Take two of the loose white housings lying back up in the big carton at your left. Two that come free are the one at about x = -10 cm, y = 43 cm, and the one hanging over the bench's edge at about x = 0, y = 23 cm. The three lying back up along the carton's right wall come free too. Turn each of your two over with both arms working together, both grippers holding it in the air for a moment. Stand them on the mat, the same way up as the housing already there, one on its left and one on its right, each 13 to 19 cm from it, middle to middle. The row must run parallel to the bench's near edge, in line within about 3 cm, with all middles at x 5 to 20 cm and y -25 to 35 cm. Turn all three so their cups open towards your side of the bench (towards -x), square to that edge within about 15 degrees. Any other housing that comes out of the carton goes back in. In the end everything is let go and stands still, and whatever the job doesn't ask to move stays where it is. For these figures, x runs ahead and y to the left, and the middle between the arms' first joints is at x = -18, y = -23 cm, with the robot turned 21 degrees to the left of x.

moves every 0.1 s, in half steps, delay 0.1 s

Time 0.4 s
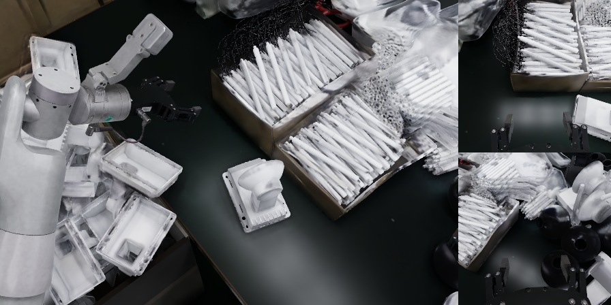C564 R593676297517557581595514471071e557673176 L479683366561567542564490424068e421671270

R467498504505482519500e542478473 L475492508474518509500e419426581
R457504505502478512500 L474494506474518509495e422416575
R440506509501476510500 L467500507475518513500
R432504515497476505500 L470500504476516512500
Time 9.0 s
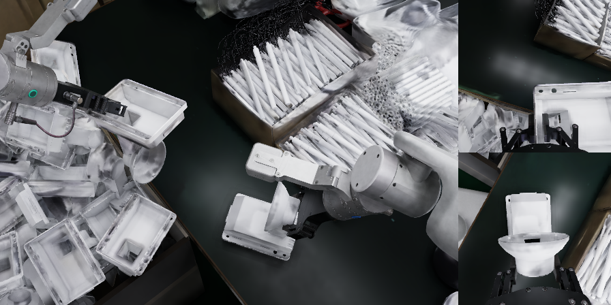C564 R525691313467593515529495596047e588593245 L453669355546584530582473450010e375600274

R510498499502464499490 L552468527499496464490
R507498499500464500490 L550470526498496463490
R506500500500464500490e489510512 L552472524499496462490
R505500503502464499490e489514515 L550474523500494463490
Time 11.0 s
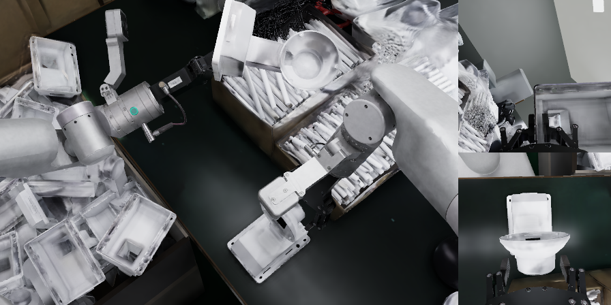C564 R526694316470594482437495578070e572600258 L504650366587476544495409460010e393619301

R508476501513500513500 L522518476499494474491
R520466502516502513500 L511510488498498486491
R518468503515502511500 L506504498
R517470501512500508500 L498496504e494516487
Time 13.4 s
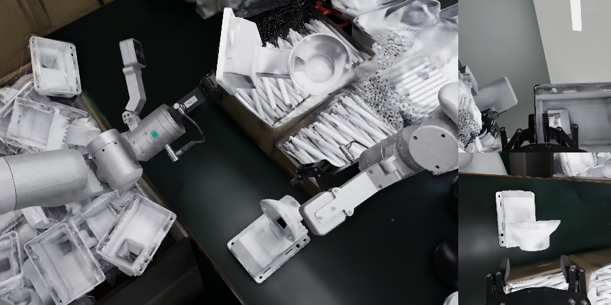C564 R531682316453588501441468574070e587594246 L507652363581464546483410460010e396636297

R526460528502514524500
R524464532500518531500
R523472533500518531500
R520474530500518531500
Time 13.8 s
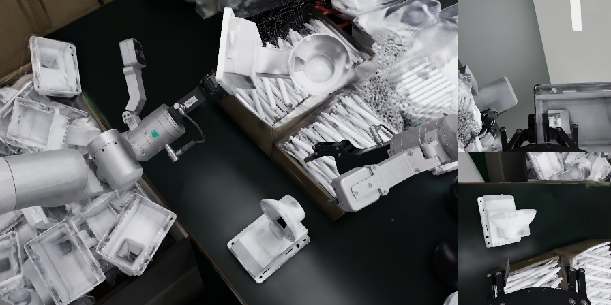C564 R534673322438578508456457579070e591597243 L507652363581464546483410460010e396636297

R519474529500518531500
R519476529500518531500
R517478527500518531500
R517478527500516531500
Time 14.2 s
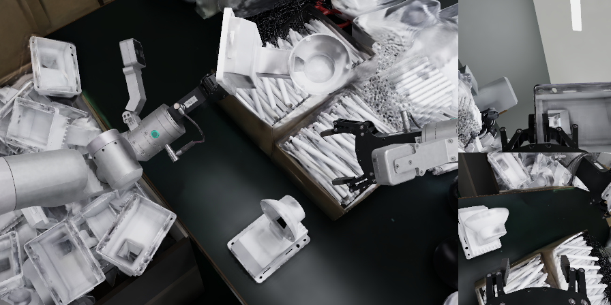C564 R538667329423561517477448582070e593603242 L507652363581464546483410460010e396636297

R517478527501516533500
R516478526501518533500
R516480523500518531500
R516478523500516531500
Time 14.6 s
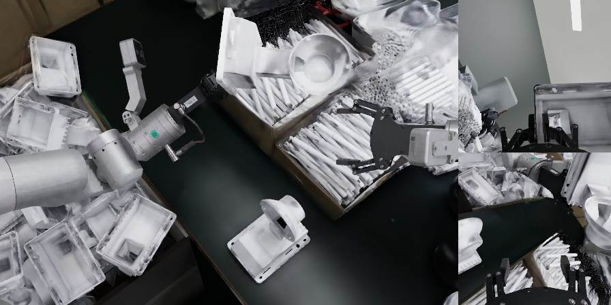C564 R541660335413541528501444583070e593610240 L507652363581464546483410460010e396636297

R515478524500516531500
R515478524500518531500
R512478521500518531500
R514476523501518533500
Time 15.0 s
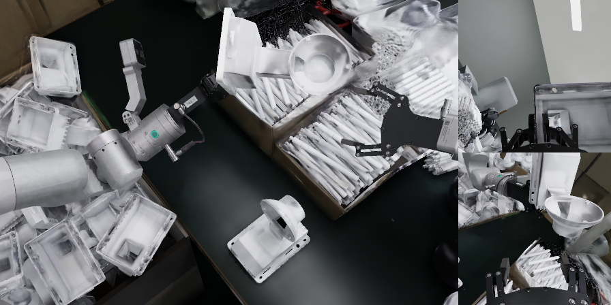C564 R544654340410520540524446581070e594617239 L507652363581464546483410460010e396636297

R512476521501516533500
R510476521500516531500
R500478521499514527500
R490482519500512521500
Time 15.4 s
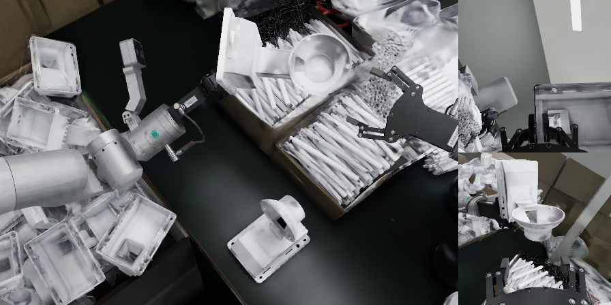C564 R546648345414499551545453576070e594622237 L507652363581464546483410460010e396636297

R489492509500506513500
R493500501
hold
hold
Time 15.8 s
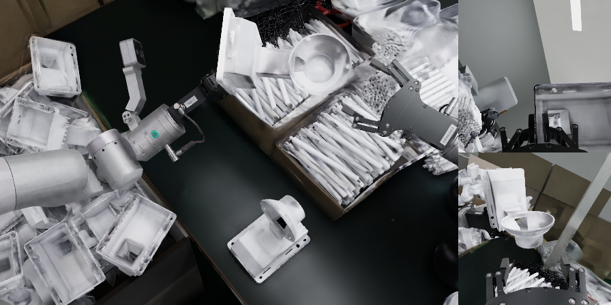C564 R545646347416493554552457574070e593624237 L507652363581464546483410460010e396636297

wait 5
R481500503498498501500
R461500506498498504500
R450498515
R454502517
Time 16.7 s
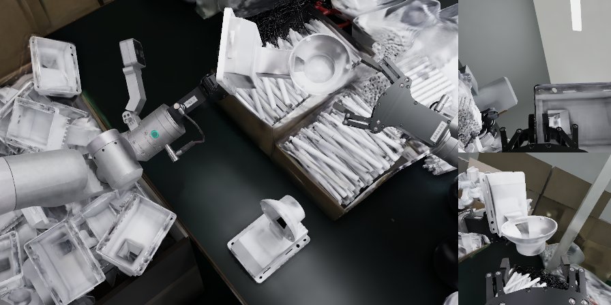C564 R541645349416491554552458574070e592624238 L507652363581464546483410460010e396636297

R463500518
R472500516
R485500510
R486500509
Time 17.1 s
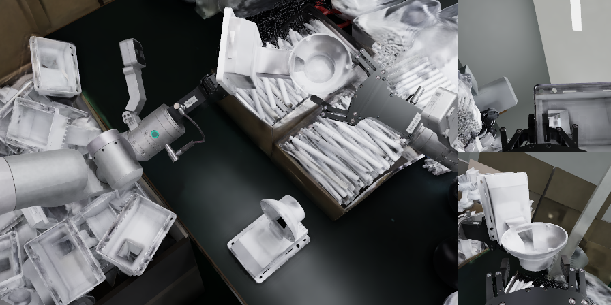C564 R534645352416491553552459575070e589625241 L507652363581464546483410460010e396636297

R488500510
R485498510
R488498507
R488498507
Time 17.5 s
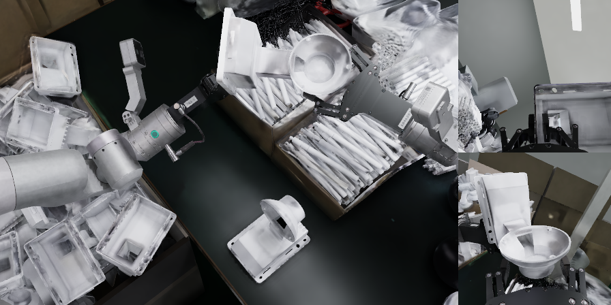C564 R531645353416491554552459575070e588625243 L507652363581464546483410460010e396636297

R486500509
R490500506
R495500504500500500460
R500502503500500500460
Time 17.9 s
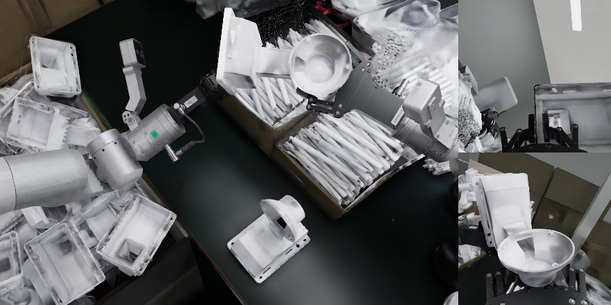C564 R529645355416491553552459575064e587625244 L507652363581464546483410460010e396636297

R500502500500500500460
R500502500499500498460
R500500500499500498460
R500500500500500500460
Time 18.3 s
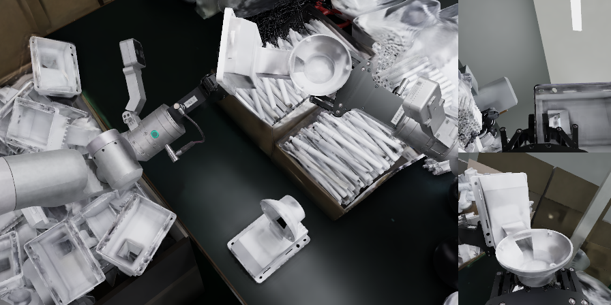C564 R529645355416491554552459575049e586625244 L507652363581464546483410460010e396636297

hold
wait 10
L500500500500500500529
L500500500500500500529
L500500500500500500524
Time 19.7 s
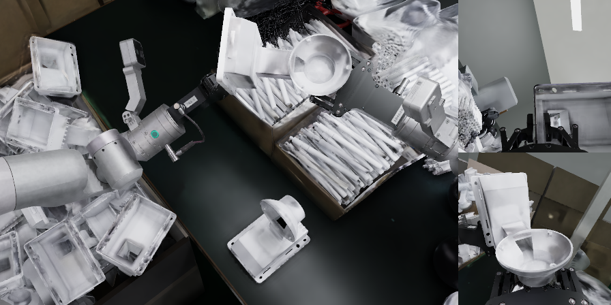C564 R529645355416491554552459575049e587625244 L507652363581464546483410460023e396636297

L500500500500500500507
hold
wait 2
L483508489
L465516480
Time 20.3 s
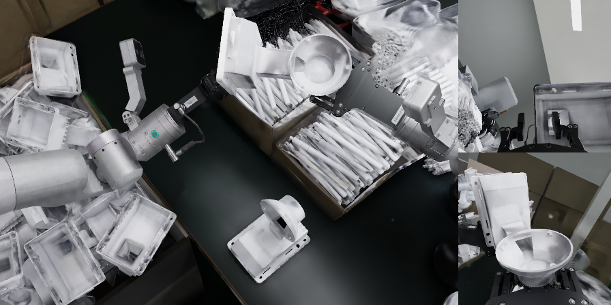C564 R529645355416491554552459575049e587625244 L507652363581464546482410460038e395636296

L448526473
L443530467e470494468
L453528472e475500467
R501512502499496490490 L449522483498500510500
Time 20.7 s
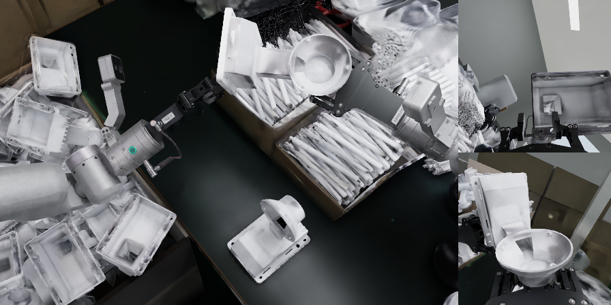C564 R529645355416491554552459575049e586625245 L498656357581464546482410460038e390633293

R503526503500494482490 L443516488499504517500
R494534502502492472490 L434512496498506528500
R485540497503490466490 L429512499495508535500
R489520499503494479490 L456508500498506523500
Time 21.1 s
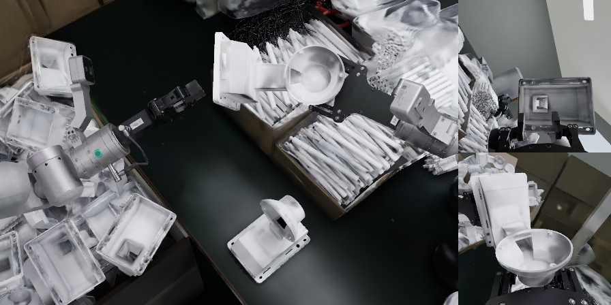C564 R528652354413504549541451577049e585623247 L485659355587476544494408462038e384621290

R489518499503494479490 L457510502498506523500
R482532494503492469490 L443514501494508531500
R475532495503492463490 L428512508498508538500
R474528493503490463490 L430514504495508538500
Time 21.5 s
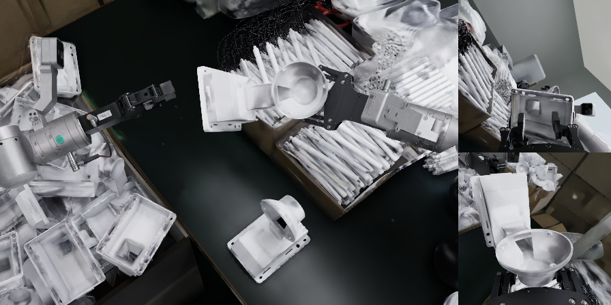C564 R525660353413521545526443578049e584618249 L475661356592495539510407464038e382605289

R475526492503490463490 L427518506495508538500
R474524493503492463490 L427518506498510538500
R472522492503492463490 L425520508497508537500
R474520491503490463490e494468508 L425518508495508538500
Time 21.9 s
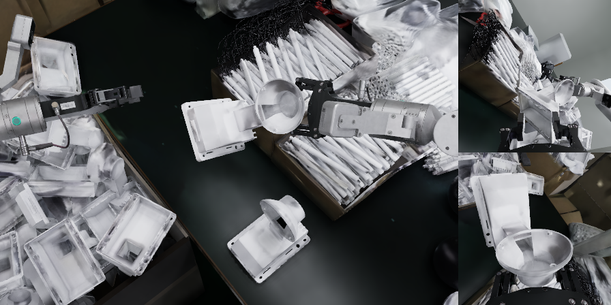C564 R520667351419544540505438578049e583611251 L461664356592521532532412465038e382591287

R475520492503490463490e489472509 L425520508497508537500
R472516495503492466490 L427520509498508535500
R479506497502494480490 L454514504498504523500
R481506495502494480490 L453512506498504523500
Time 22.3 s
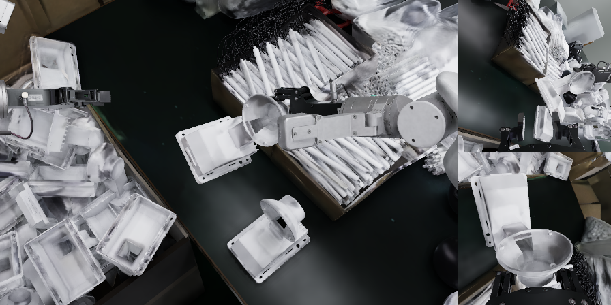C564 R515672349430562536484438577049e581604253 L447668357586543526550421465038e384582286

R482518494503494469490 L437522503496508529500
R481510495502494477490 L451512507500504521500
R481506495503494479490 L454514504500504521500e496498493
R485518494501494470490e481488511 L439526502496508529500e496500493
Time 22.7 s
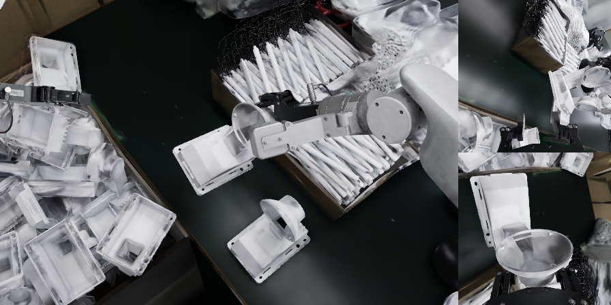C564 R512676348440573534471441576049e577600255 L437672357579558521561430464038e385579286

R481510495502494477490e484496508 L452514509500504521500
R476508496502496480490 L455516506500504521500
R478520492501494473490 L439528499496506527500
R478514492502494477490 L449520504498504523500
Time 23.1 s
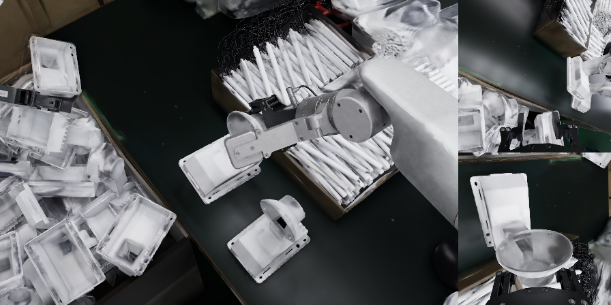C564 R509679347454582533459447574049e573598257 L427677357568571516571441462038e385580286

R481514495500496479490 L453522503498504520500e492512496
R483520496502496477490e476510512 L452526501497506521500e491516495
R481518495502494480490e479516512 L460522502499504517500
R479516494498496488490 L469516503499502514500
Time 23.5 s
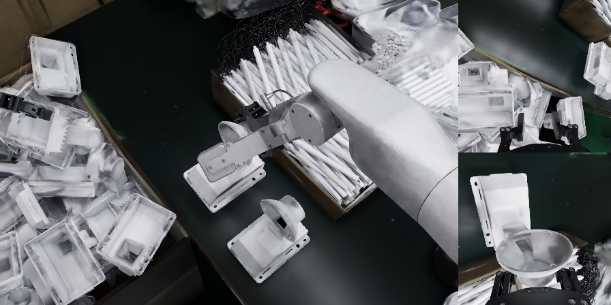C564 R506683346467589532447455572049e567596260 L417682357557581512578451460038e385581286

R485518497501498492490 L474518501499502511500
R492520499 L483518501499502508500
R495520497500500497490e501528502 L486516499499502508500
R496518498e503532500 L489512499500502506500e492514496
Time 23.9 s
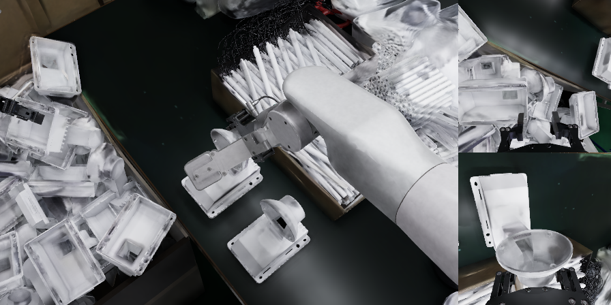C564 R503687345472591532444458571049e564598262 L412685357551585510580457459038e385582287

R493514498498500501490 L490510501498500504500e491516495
R500512500 L493508504500500503500
R497512500500500497490 L491508502
R496514498e498524501 L491510502501500504500
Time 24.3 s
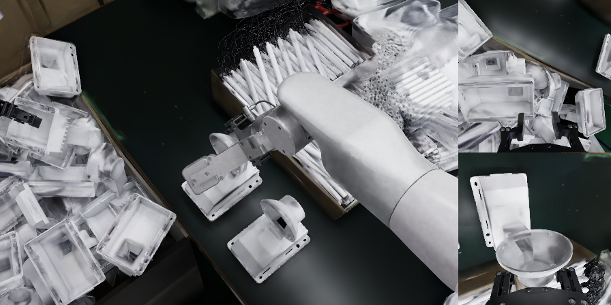C564 R503690345473591531443459571049e564603262 L410687357548587509581459458038e384584287

R497510500e503528500 L493508501
R497504500 L497504500
hold
R503498503
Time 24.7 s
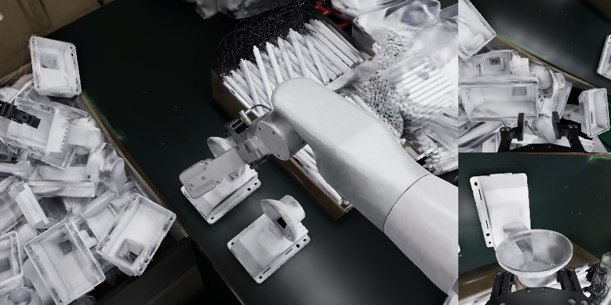C564 R502692344473591531442459571049e564606262 L409688357547588510582461458038e384585287

hold
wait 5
R500506500 L507520499501504502500
R500510503502502499490 L513538500504506502500
R498510501 L520546499
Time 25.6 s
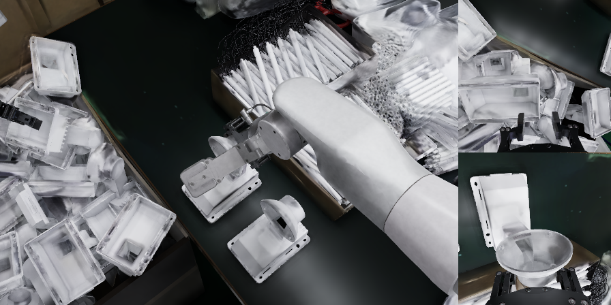C564 R502692345474591532443459571049e564606262 L410691358546588510582462456038e383587287

R497508500 L521542500
R499508498e502522499 L520534502
R499506498e503524497 L514526501
R495504497 L507516502501500502500
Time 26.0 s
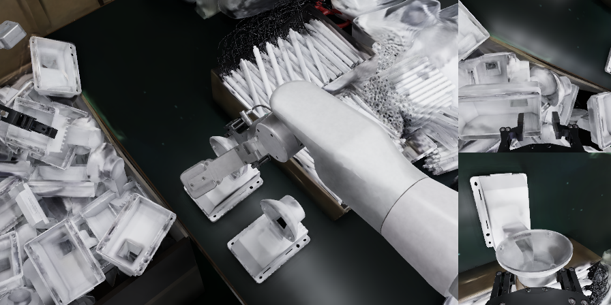C564 R502693345475591533443459571049e564608262 L414699358546588510581463455038e382593288

R497502500 L506512500
R500502500 L508512501
L510514499
Re502518499 L508512501
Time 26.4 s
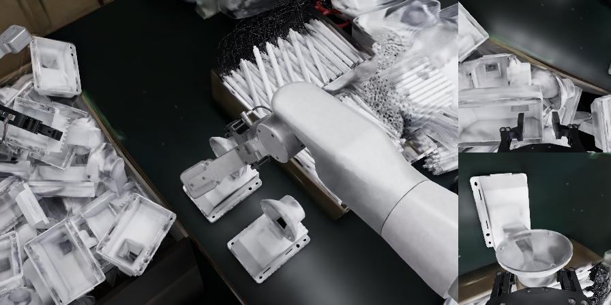C564 R502694345474591532443459571049e565610261 L415702358545588511581464455038e382595289

Re502520499 L506512500
R496504498 L504510502
L504510502
L501506502
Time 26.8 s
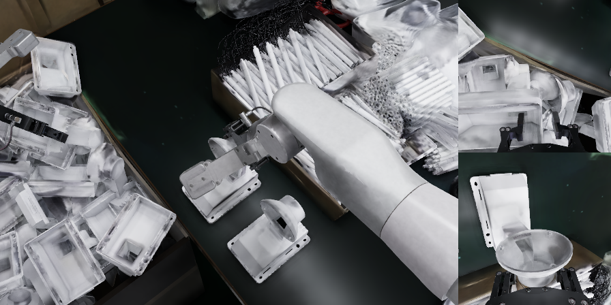C564 R502694345474591532443459571049e565612261 L416704358546588510581463455038e382598289

R501500502499502498523 L501502502500500500462
R500500500499502498523 L498500501500500500462
R498500501500500500520e502512499 L498500501500500500474
R500502500500500500505e503512497 L498500501500500500492
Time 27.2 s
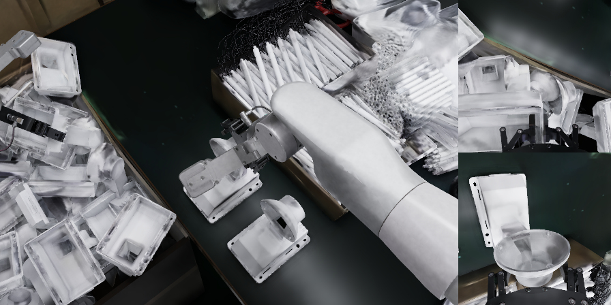C564 R502694345475591532443459572068e565612261 L417705358546588510581463455008e382599289

L498500501500500500492
L500500500500500500492
hold
hold
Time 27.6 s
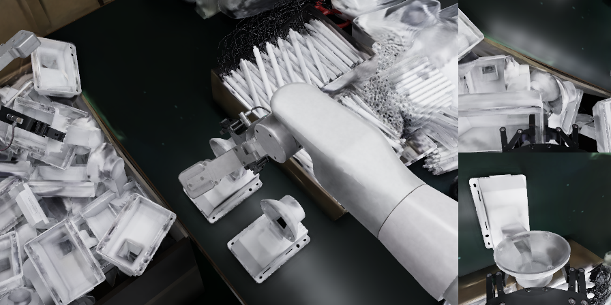C564 R502694345475591532444459572070e565613261 L417705358546588510581463455008e382599289

hold
hold
hold
R506480492 L497488497
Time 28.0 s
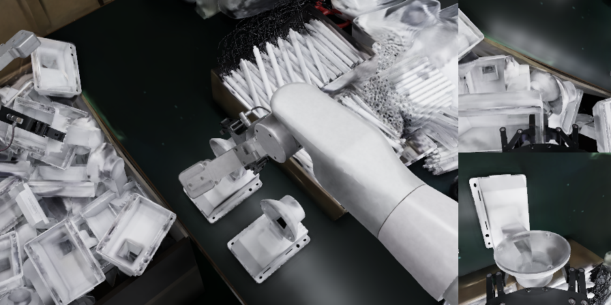C564 R502694345475591532444459572070e565613261 L417705358546588510581463455008e382598289

R511458485 L498476494499498498492
R517436480 L492458491
R524426475 L491450489
R533434462499506508500 L488442489
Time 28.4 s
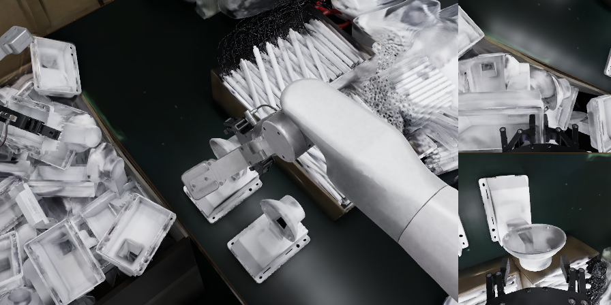C564 R504686341475592531444460572070e571609258 L416700357546588510581462456008e383592288

R540446451499510514500e578498450 L488438489
R544458447497512515500e577508443 L485434492
R539464447495514519500 L484434493
R528476461497510513500 L488452495
